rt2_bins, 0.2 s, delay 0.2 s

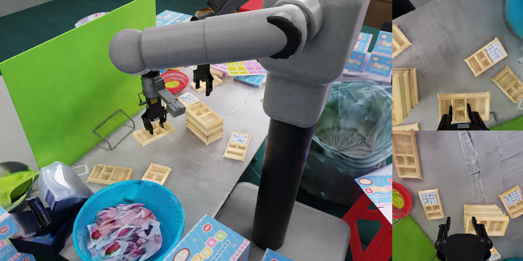R 369 -142 125, 2 4 -100, -91 41 0, 54. L 411 105 95, 0 0 -100, 39 92 0, 35. Camera -169 837 849, 39 -67 -64, -87 -50 -1

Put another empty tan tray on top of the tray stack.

0 138 111 126 131 126 129 58 122 117 134 127 128 157 171
